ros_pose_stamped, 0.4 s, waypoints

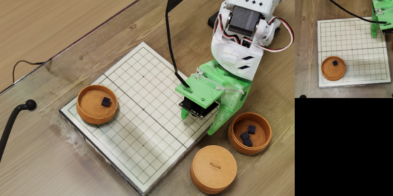R 187 90 55, 47 24 -85, -11 97 22, 37. Camera 396 202 567, -30 -34 -89, -75 66 0
pose: {position: {x: 0.1874, y: 0.0900, z: 0.0551}, orientation: {x: -0.026, y: 0.961, z: 0.120, w: 0.250}}
gripper: {position: 0.0373}

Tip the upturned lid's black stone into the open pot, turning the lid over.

pose: {position: {x: 0.2219, y: 0.0421, z: 0.0566}, orientation: {x: 0.010, y: 0.902, z: 0.110, w: 0.418}}
gripper: {position: 0.0533}
